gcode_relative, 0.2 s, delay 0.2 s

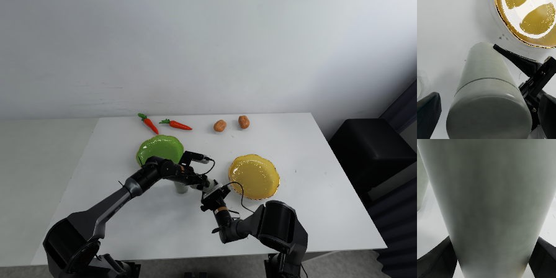R 295 -45 82, 92 25 -30, 38 -78 50, 61. L 275 5 182, 19 -49 -85, -50 -79 34, 85. Camera -69 -17 854, 64 -3 -77, -5 -100 0

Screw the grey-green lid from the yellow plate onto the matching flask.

T1 G91 G1 X0.2 Y-0.1 Z-2.2 A2.7 B0.8 C0.3 S20.7
T2 G91 G1 X-16.7 Y18.6 Z10.1 A-2.0 B-3.0 C1.4 S87.1
